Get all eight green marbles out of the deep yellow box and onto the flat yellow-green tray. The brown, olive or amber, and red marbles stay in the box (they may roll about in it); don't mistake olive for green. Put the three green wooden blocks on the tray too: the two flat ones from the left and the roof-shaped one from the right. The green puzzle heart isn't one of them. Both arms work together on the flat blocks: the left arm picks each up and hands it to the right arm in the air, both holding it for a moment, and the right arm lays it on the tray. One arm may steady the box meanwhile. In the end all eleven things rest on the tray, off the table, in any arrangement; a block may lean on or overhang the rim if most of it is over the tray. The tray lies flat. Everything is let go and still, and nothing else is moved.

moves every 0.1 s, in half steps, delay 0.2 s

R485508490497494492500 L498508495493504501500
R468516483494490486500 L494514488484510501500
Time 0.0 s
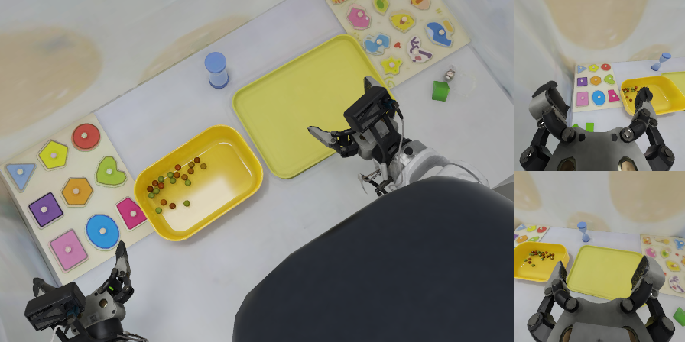C579 R532711321437530572575501566120e627683221 L431704256460526588591497542120e492679130

R449516473493484481500 L488518483476514504500
R440518469492480479500 L484522481472518507500
R455510478494484486500 L488512488482512505500
R454508480494486486500 L486512487482512505500
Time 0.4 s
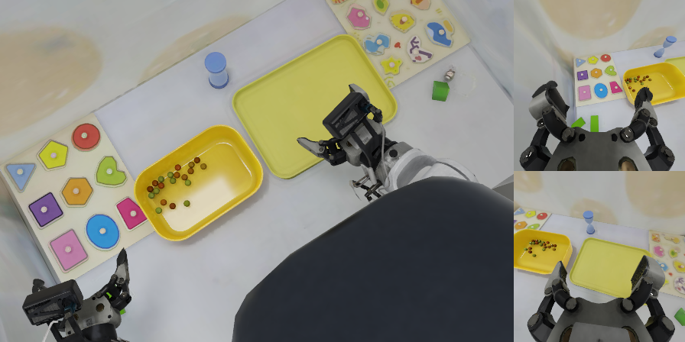C579 R524716316436544563568495573120e626686226 L430709253468540586594504533120e486678129

R445518471492482479500 L488522483473516505500
R453510478496484485500 L486514487481512507500
R453512478496484485460 L488512488482512505460
R445524471491482478460 L489522481474516503460
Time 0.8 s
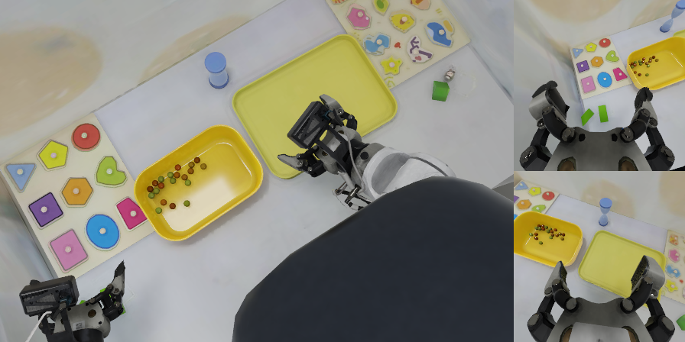C579 R516719311435554554559491580120e622691235 L428712250475551582597511523120e477677127

R453512478494486486460 L485514486480512504460
R451508481495486487460 L482522482482512505466
R448524470491482478460 L480538473473516505478
R454512480494486484460 L480530477480510506490
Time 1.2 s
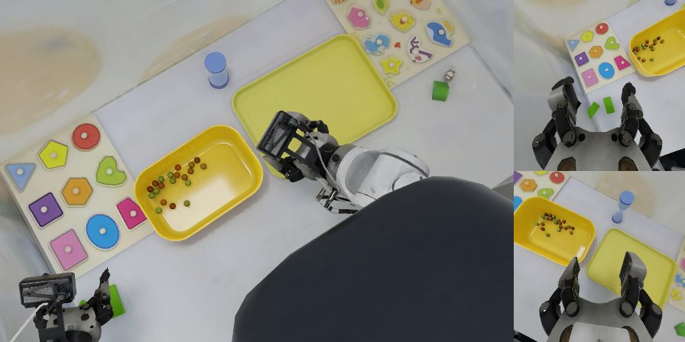C579 R507724306439566544549488586061e614697243 L426717247482563576598515511065e469676127

R451510481496486485472 L481524480482510505500
R445522471492480479486 L484536473474516503500
R453514478494484486500 L483526481480512504500
R452512479494488486500 L484522483480512504500
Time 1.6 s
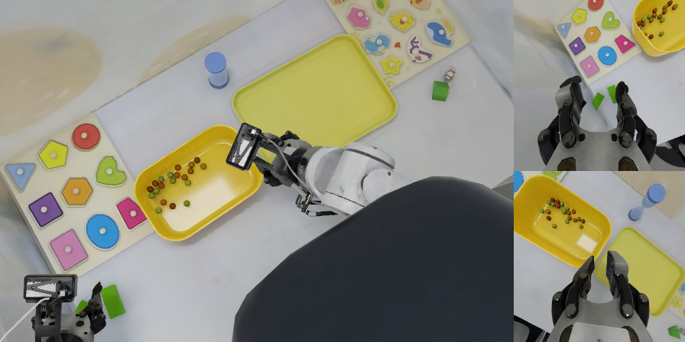C579 R498728300445577532536487592018e602701250 L423724241488575565598518498056e461674128

R446522470492484480500 L488530479474516503500
R448514475494486486500 L487524485480512504500
R450514476495488487500 L490520489483510503500
R443522471494488486500e434498531 L492522485481512502500
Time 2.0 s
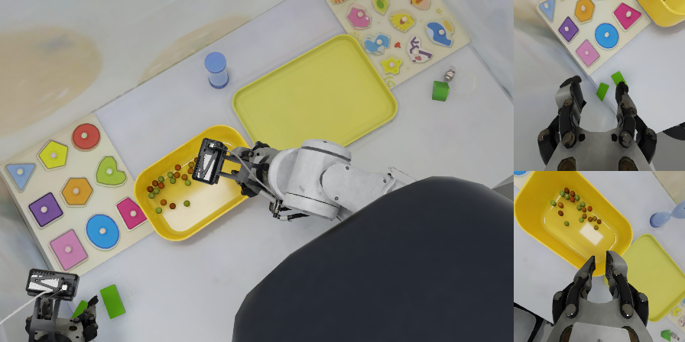C579 R489732295452584523526488596018e589703256 L420729238491583554597520487056e452671130

R437524465494486486500e430494531 L489522486480514504500
R460514481498490490500 L494514490486508502500
R458516477495488487500 L495514491484510501500
R453522473493486481500 L493520488480514504500
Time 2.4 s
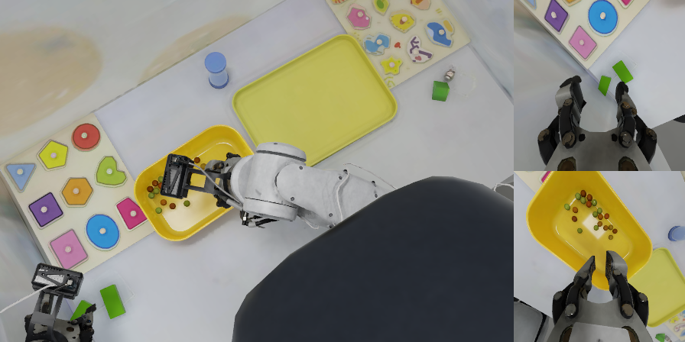C579 R479736290458589517518490598018e576702262 L419733235493590544596519477056e445670133

R447520472493486483500 L490518489480512504500
R472508493500490491500 L495510496488506501500
R480508499499490488500 L495510497488508503500
R478514490494488484500 L495514491481512502500
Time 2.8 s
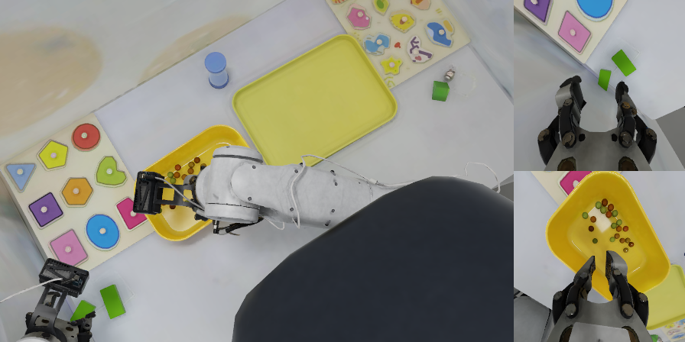C579 R471740285467594509508493599018e566698271 L418736233495594533593517468056e440669136

R477512498499488484500 L495512493481512502500
R483508498499490488500 L493508497488508503500
R487506496497490488500e467466535 L495510496486510502500e464482525
R490506497497490488500e467462537 L496514494479514501500e455478534
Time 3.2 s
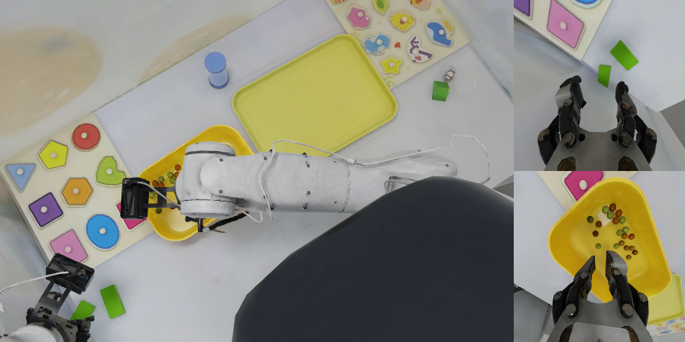C579 R467743283476597503500497600018e559691280 L417738231495597522590514459056e434668141

R491502505499490488500 L492512494478514505500
R495500502501494494500 L495512497483510503500
L498512499488508501500e474486525
Re498478528 L496514498490508502500e472478522
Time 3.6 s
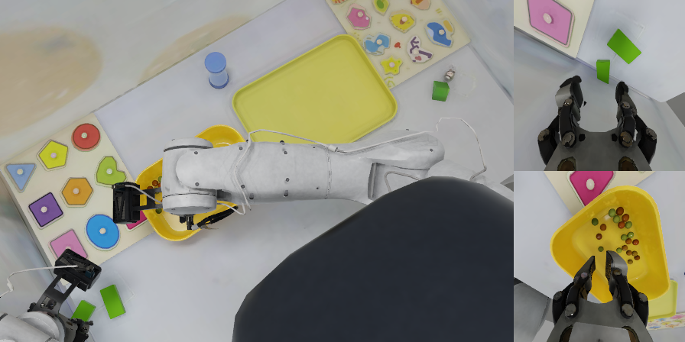C579 R465744282483599499494500600018e554686285 L416741229495599509586509450056e429666147

Re500478529 L493508497492504503500
R501500512
hold
R502502496
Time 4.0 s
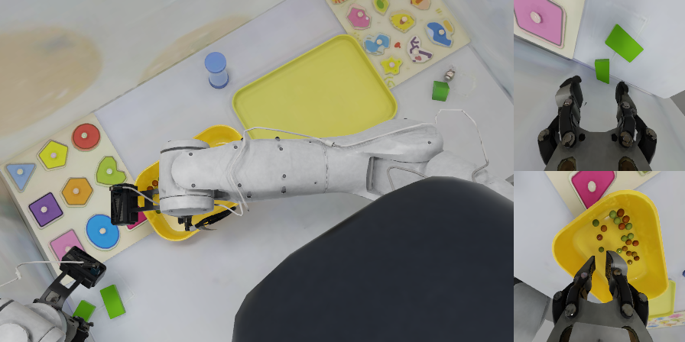C579 R465743283483599501494498600018e554684287 L416743229494600504584507447056e426665150

hold
hold
hold
hold
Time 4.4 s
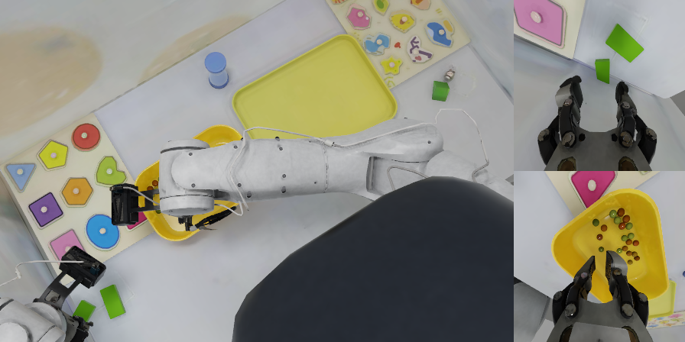C579 R465744282483599500494499600018e554684287 L416743229494600504585507447056e426665150

hold
hold
L504522500502494501500
L510544498502488501500
R502522501500502500500 L513548495499492497500
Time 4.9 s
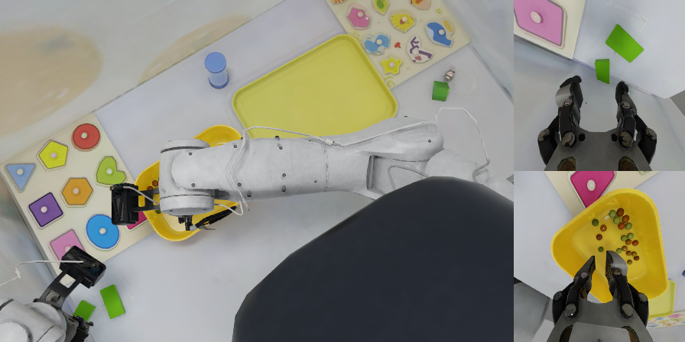C579 R465744282483599500494499600018e554684288 L415744230493600505585508449056e426666151

R504546502e503490512 L508540497e496500509
R507550499e501488516 L503528499e488490507
R507538508 L497518496
R500520504 L498510499
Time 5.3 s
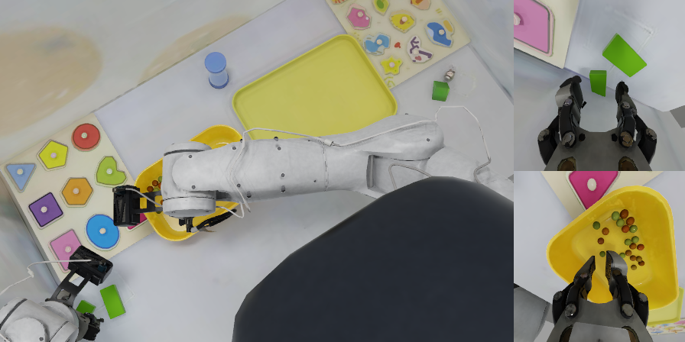C579 R466750282483599499495500600018e554683288 L418752229495600504587507452056e427668151

R502514501 L498506499
R500506496498500499490 L499504502500498500462
R500504496498500499490e498492508 L499502502500498500462
R500502496499500502495e498492508 L500500500500500500475e493492501
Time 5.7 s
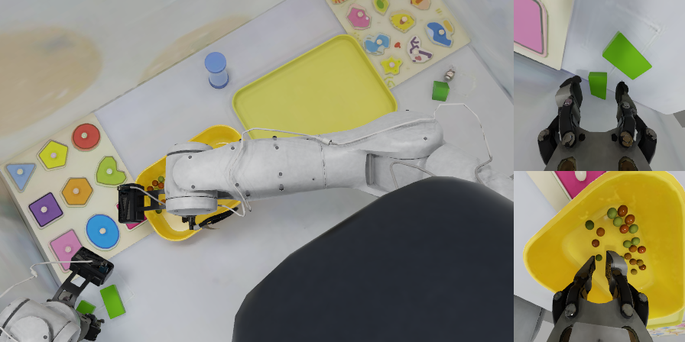C579 R466753283483599500495499600013e554682289 L417754229494600504588507452044e426668152

L500500500500500500491e493490501
L500500500500500500491
L500500500500500500491
R502480501 L500470500509500495490
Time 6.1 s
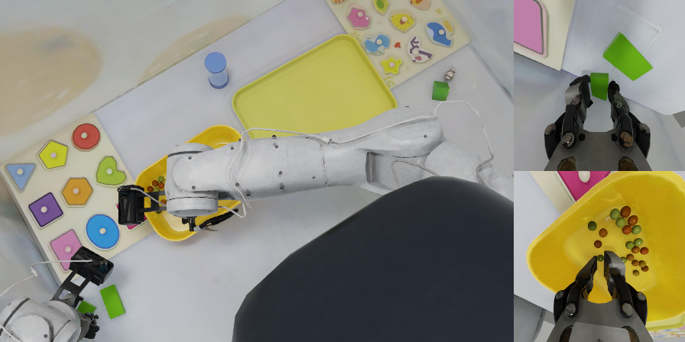C579 R466753282482598500495500600011e554681290 L417754229494600504588507453028e425666152

R505460503 L501440503517502493490
R515438516 L493424501519502493490
R526426528e529460551 L496424500518502491490
R530436534e531454555 L495456497511502496490
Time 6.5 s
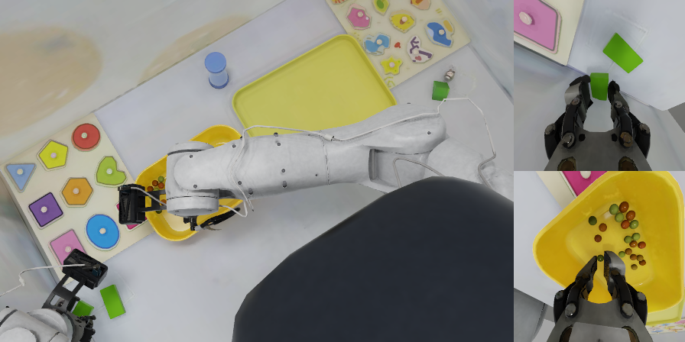C579 R468747283484599499495500600011e556679293 L418745229500599513588506453028e423659148

R528452534 L495486496
R525468523 L504500497
R517474515
R510480511e509462528
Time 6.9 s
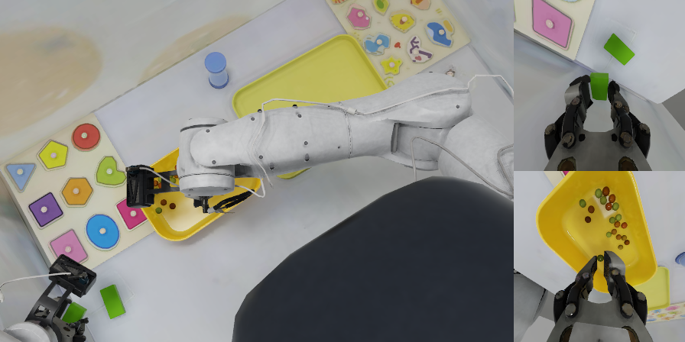C579 R474737289483599500495500600011e561673301 L418739229502598518588507452028e421651144

R508482511e505454531
R510484516
R508486511
R508490506
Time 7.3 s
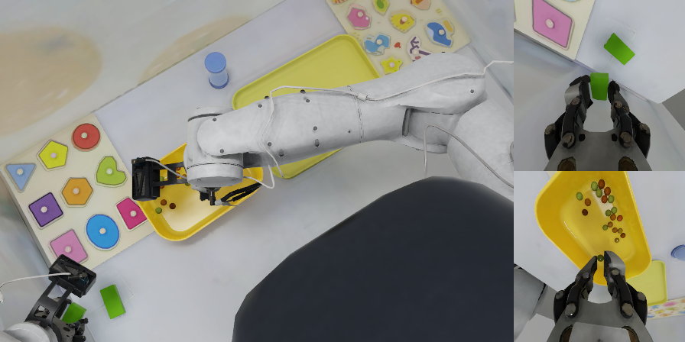C579 R476734291483598500496500600011e564668305 L417739229502598518588507452028e421651144

R510490507e503462521
R508488506e502454523
R506488512
R502494505
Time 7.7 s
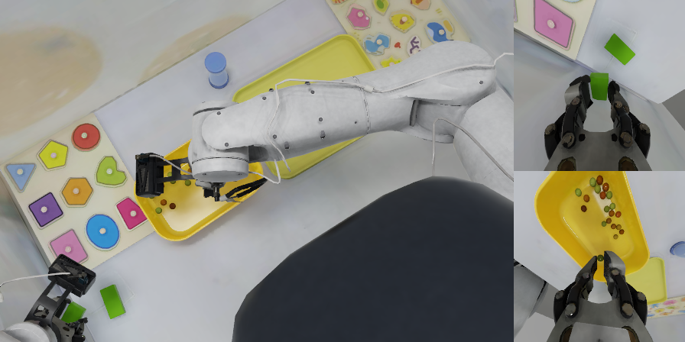C579 R478732292483599499496500600011e565664308 L417739229502598518588507452028e421651144

hold
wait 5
R525504508497498505500 L502496501497496492490
R551510518496496513500 L504494502497494483490
R568516526497496516500 L502492505498494481490
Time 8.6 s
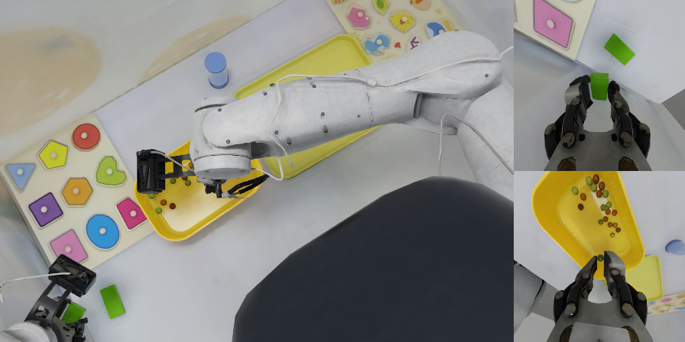C579 R479731293480598499494500600011e570661310 L419739229504598517588504453028e421651145

R568514524496496518500 L504490506498494481490
R568512524494496517500 L506488510498494481490
R547510518497498510500 L501492507499496488490
R545510517497498510500 L506492510499494488490
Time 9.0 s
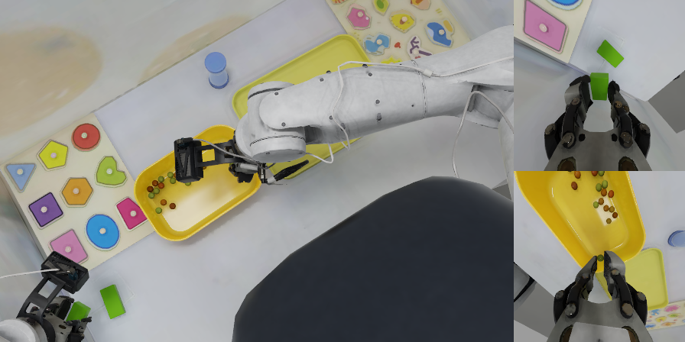C579 R493734299468595495491502600011e588661310 L421737230519597515590490457028e421652146

R552512516496496518500 L519490511498494481490
R571518527496498518500 L522490515497494479490
R549512517497498510500 L511494510497496488490
R541524515498500508500 L518494513499496488490
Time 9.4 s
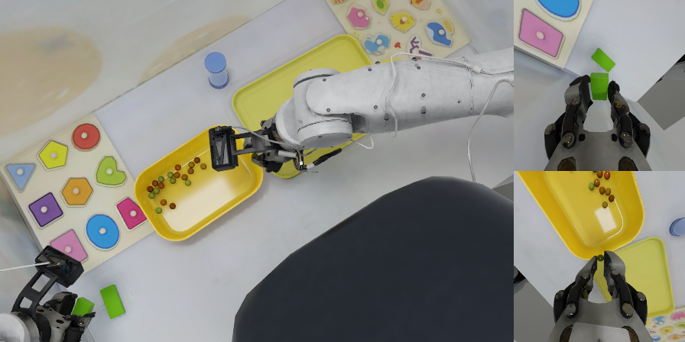C579 R503736303458590492488503599011e604660308 L424735232530594515589478461028e421655148

R542538514495496515500 L533490518498494481490
R560552518496498513500 L538488523498494477490e491504523
R548556516497500505500 L544486528496492476490e489504528
R529556505 L551486531494492475490
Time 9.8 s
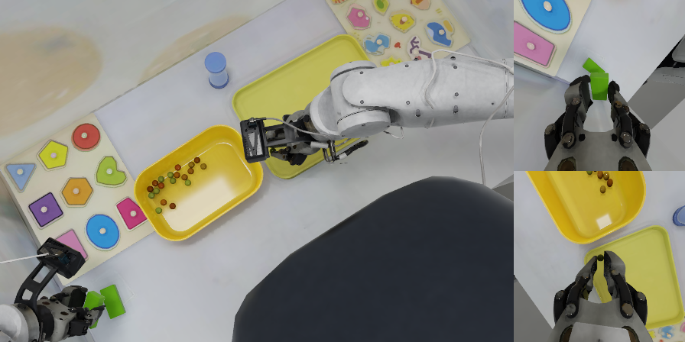C579 R511741306449585490485503599011e614658304 L431732236542590515587466464028e420658152

R514544502 L545488526497496479490
R508532497 L547490527499494479490
R504524497 L553488532496492476490e494508526
R502518496 L549490528497494479490e491500527
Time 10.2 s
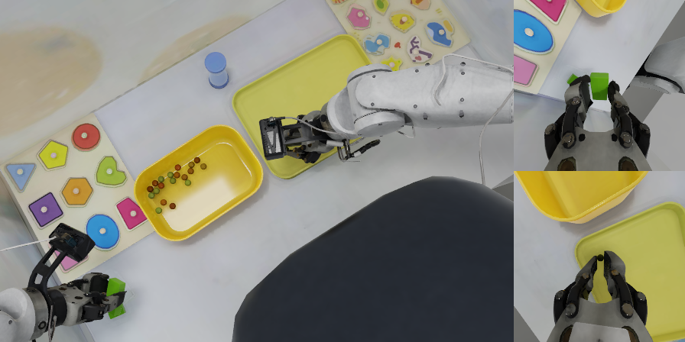C579 R515750308449585489486504599011e616659303 L441729241555582516582451470028e420660157

R500510496498500499510 L541490526497494479490
R500506496500500500510 L551490529496492471490
R500504496500498500507 L556490531496492467490
R502504496 L555490529494490466490e502516528
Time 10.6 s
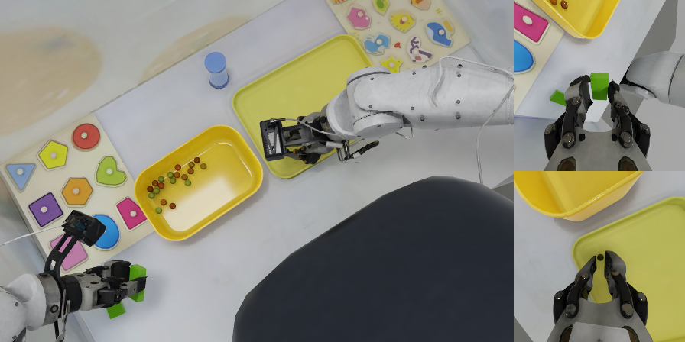C579 R515752308449585489486504599019e616660303 L452727247569570517572435475028e419663162

R500494496498498508500 L552490530494490466490e500512529
R498484495496496518500 L551490529493492468490
R500472487494492526500 L554490530496490467490
R496460480492492531500 L554490530496490467490
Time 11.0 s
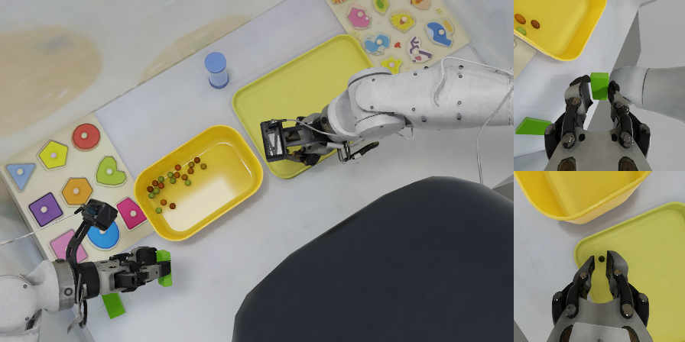C579 R515750307443581487484505599020e617659302 L463723253583551520555418482028e421667167

R495452469491492533540e535494477 L553492528494492466490
R492446461493492534540e534496476 L553492528494492466490e512520526
R497466470494494522540 L534498516496494480490e501504516
R496468467497494516527 L527500513496496485490
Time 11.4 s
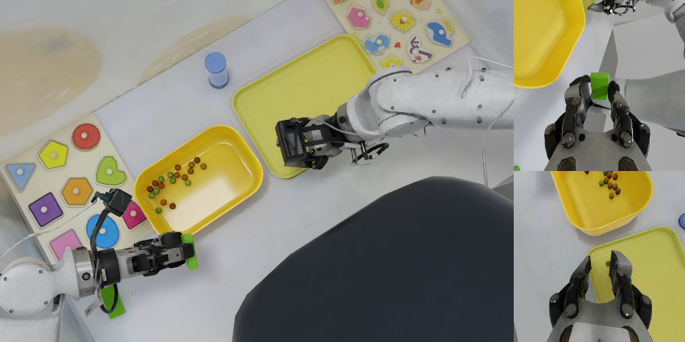C579 R512740301426564478476505597053e623657299 L475720260592530525533406488028e424673172

R489454459496494522515 L533492520496494480490
R487450454493494523505 L538492518497494479490
R491454454494494522500 L538494518497494479490
R488452450496494522500 L538494518498494477490
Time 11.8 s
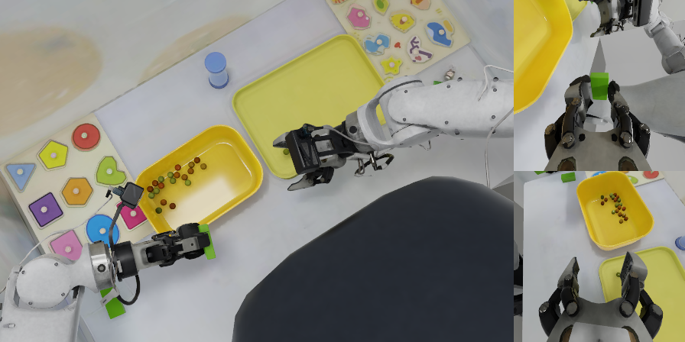C579 R511732293418551473471505596079e627656296 L481719263594518528522403491028e427676175

R488452450496494522500 L538494518498494477490
R495472469497496512500 L522500510497496488490e506506512
R497480474497496512500 L522498510497496488490e503504512
R494474471497496516500 L524496514497496483490
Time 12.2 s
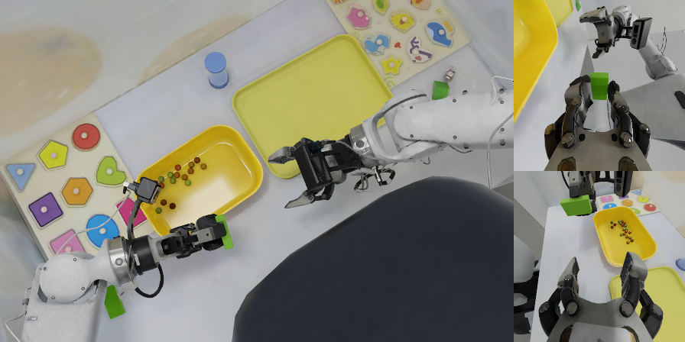C579 R508722285413538469467503594079e629655295 L488717267595505532508400494028e430680177

R494476466495496515500 L529496514497496483490
R496480471496496513500 L524498509497496488490
R498488481497496510500 L514500507500498491490
R497490483497496507500 L511500505499498493490
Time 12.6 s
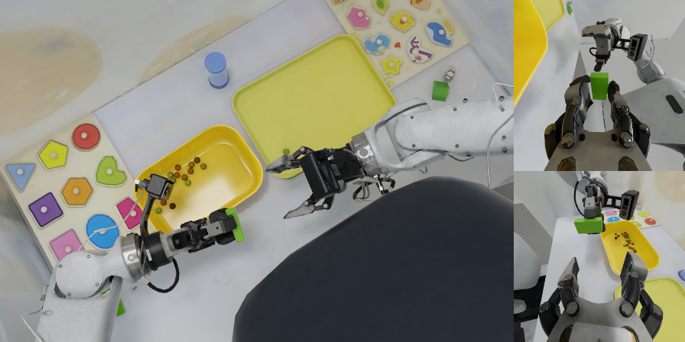C579 R507717280410528466465501594079e629656294 L492716270594496535497400495028e432682179

R496492485497498505500 L511500505499498493490
R498492486499498506500 L512500503499498493490
R498492486499498506500 L512500503e500500509
R498492486497498505500 L511500505498500495490e498498508
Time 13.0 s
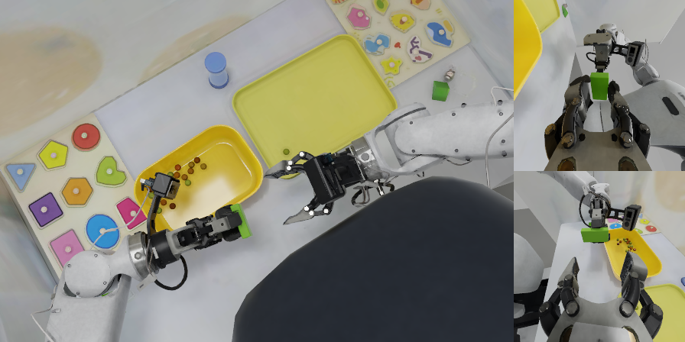C579 R506715277409523464463500593079e629656294 L494715271593491536492400496028e434683180

R496490485497496507500 L509498504498500495490
R497492488497498505500 L507500503
R499500493 L504500500
R502502496
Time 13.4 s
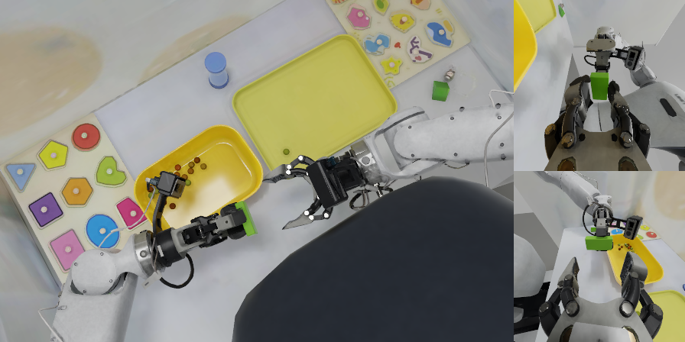C579 R506713275409518463462500593079e628657294 L496715272592489537489401497028e434684181

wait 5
R484504492
R469506485
R468504483
R484504492
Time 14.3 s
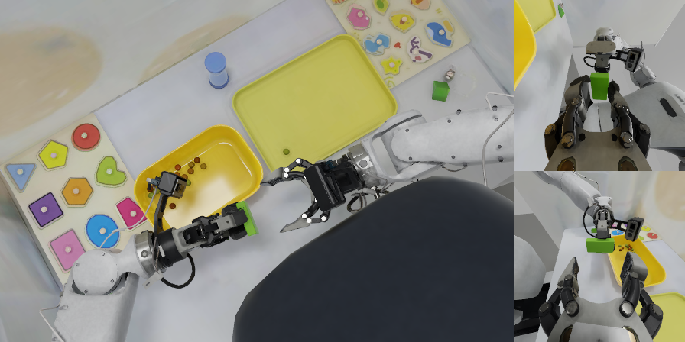C579 R503713273409518463462500592079e627659295 L496715272592489537489401497028e434684181

R487506496
R484506497
R483504494
R487504496
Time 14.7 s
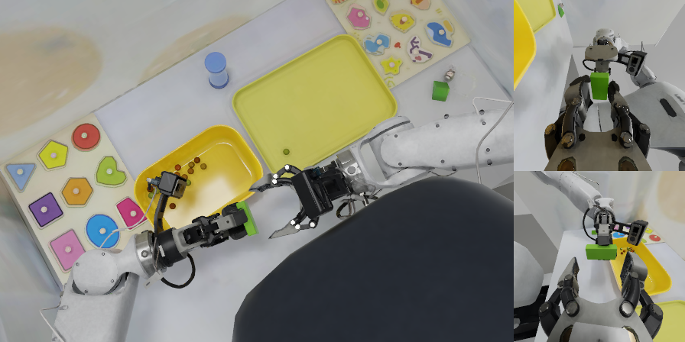C579 R499714271409518462462500592079e624662295 L496715272592489537489401497028e434684181

R487506498
R487506498
R486504498
R490504497
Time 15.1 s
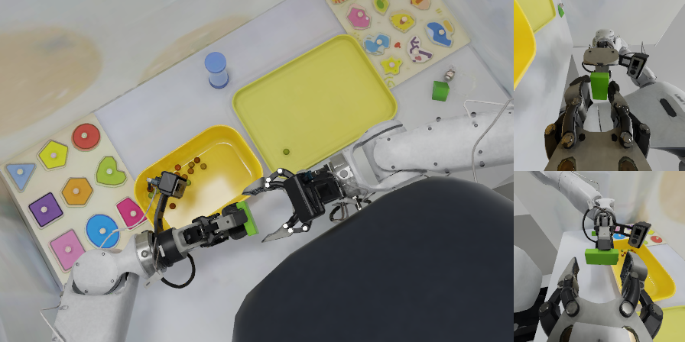C579 R497715270409517462462500592079e623663296 L496715272592489537489401497028e434684181

R496502500500500500466
R499502502501500498466
R501502503501500498478
R500502500500498500488
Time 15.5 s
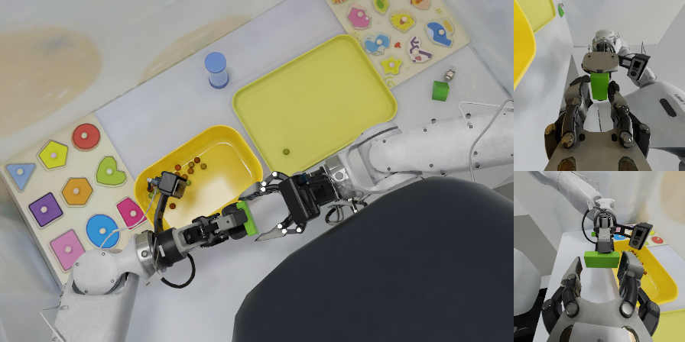C579 R495715270409518463462500593058e622664296 L496715272592489537489401497028e434684181

R500502500500498500488
R500500500500500500488
hold
hold
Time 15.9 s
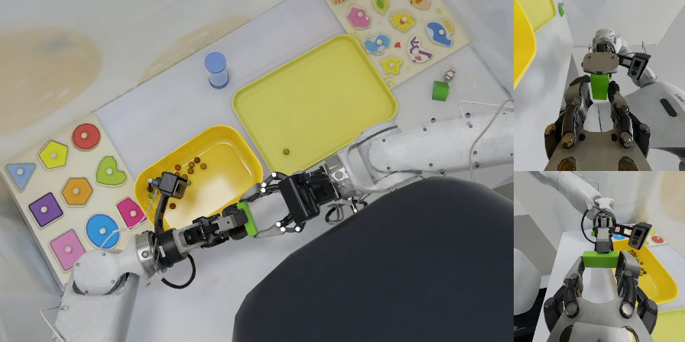C579 R495715270409518462462501592058e622664296 L496715272592489537489401497028e434684181

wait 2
L499500502501500498528
L499500502501500498528
L500502500500500500520
hold
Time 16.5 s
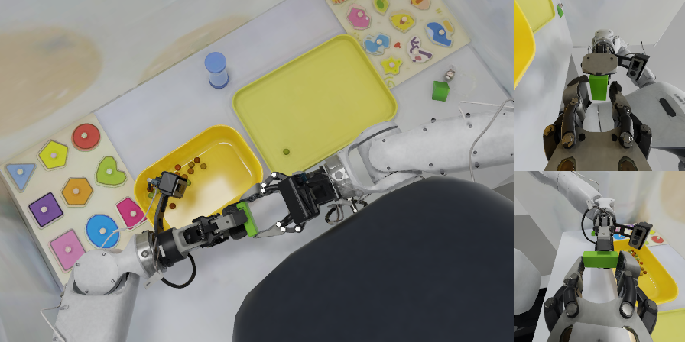C579 R495715270409518462462500592058e622664296 L496715272592488537488401497051e435684181

hold
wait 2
R522498515 L482504491
R544498528 L465506485
R551510547507500486490 L455512483498496508500
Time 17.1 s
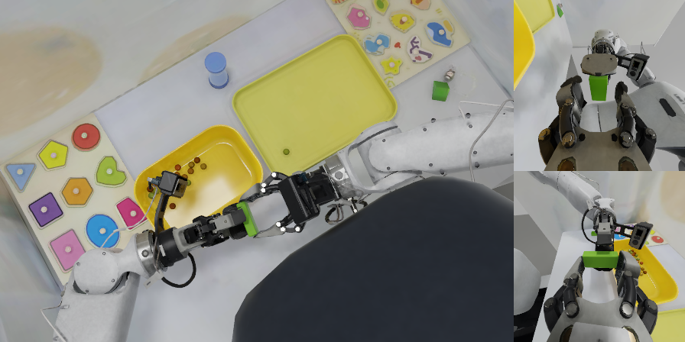C579 R497714270409517462461501592058e623663296 L495715271592488536488401496054e434683180

R546518557513500473490 L454514480497496516500
R524506543510500483490 L471506486498498513500
R519508544510500483490 L478504490498496514500
R525520554512498475490 L476506486497494521500
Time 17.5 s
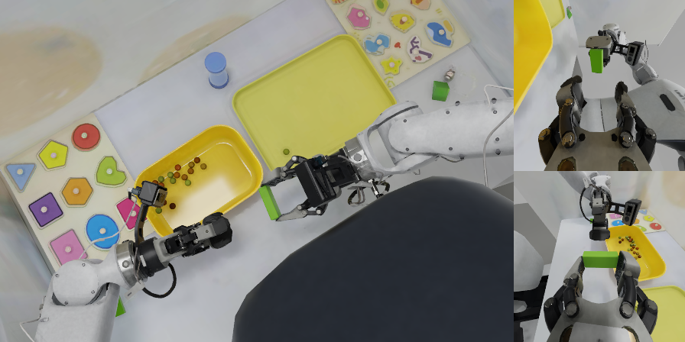C579 R506717279412530463461500592058e628656295 L487718268592495539496400498054e430680176

R518510551510500483490 L478506485498496517500
R517512553511502481490 L482506487497496516500
R527522559513500473490 L478510485497494521500
R519512553511500481490 L480504486498496517500
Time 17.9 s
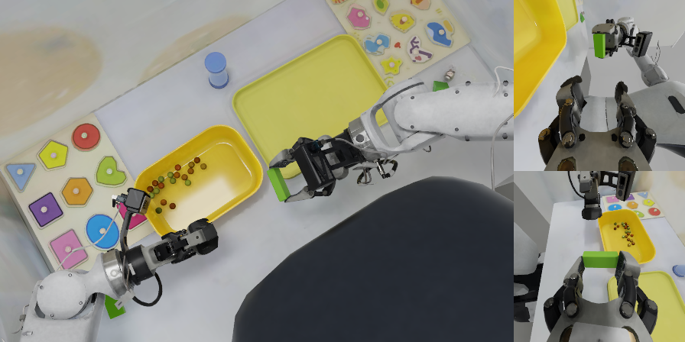C579 R510722287419547464460501592058e629653296 L482719266590509542509400500054e426675171

R517512553513500482490 L480504486497496516500
R525522559514500476490 L476508484496496522500
R518512551510500483490 L480506486497496516500
R516510550509500482490 L482504487498496514500
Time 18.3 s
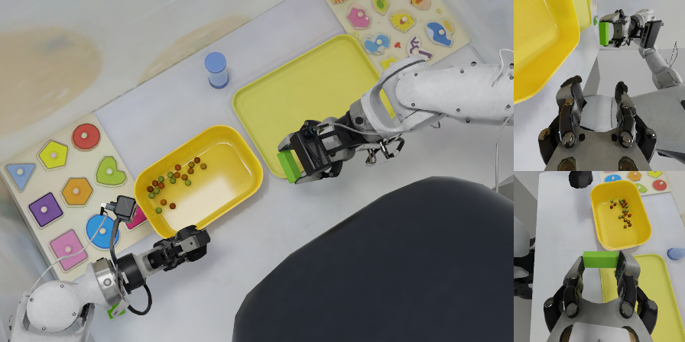C579 R516727298429563469459500591058e628652297 L477722263586523545525403503054e423670166

R523520558512500475490 L476512484496494522500
R516512550511500481490 L479506488497496516500
R515510547510500483490 L482504487498496514500
R521518557512498475490e481514511 L476510484496494522500
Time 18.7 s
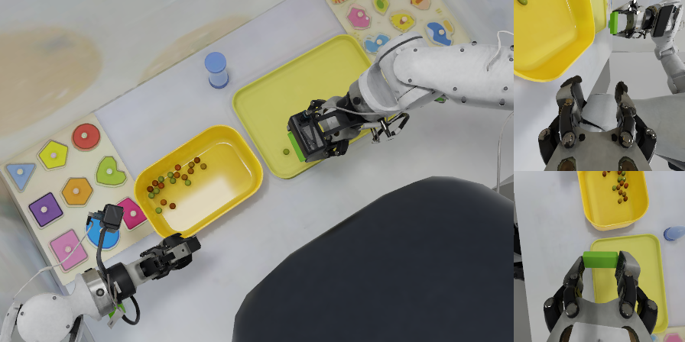C579 R520730307440575473459499591058e626651299 L472723260581535547536407506054e420664161

R517512548510500480490e485512508 L480506486498496517500
R514512544508500484490 L484504488498498514500
R526524552510500478490 L478510485497496521500
R520518552510500483490 L479506488498496517500
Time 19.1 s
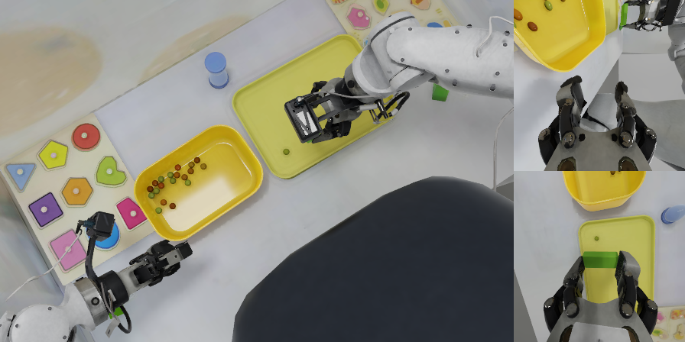C579 R525734316453585478458500591058e623653301 L468725258574546549548413510054e419659157

R520518547509500482490 L484504488498496514500
R526524557510500480490 L482508487496496518500
R528526562510500480490 L480506486496496518500
R530530563511500477490 L478506485498496519500
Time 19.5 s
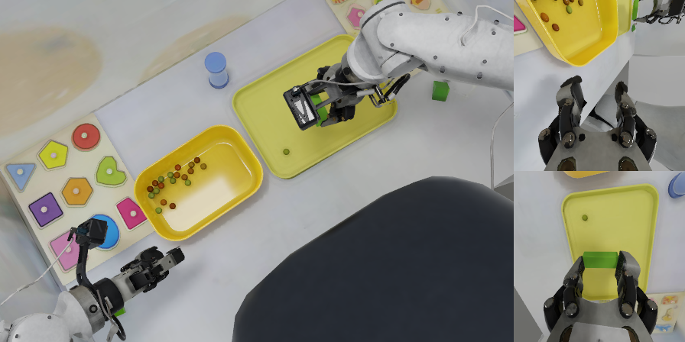C579 R530739327465593485458499591058e618654303 L463727255565557550559420514054e418654154

R528532562511498472490 L475510483496494522500
R518522546508498479490 L482508487497496516500
R514522540510500478490 L474508481498496519500
R521530543514500471490 L457516475497494525500
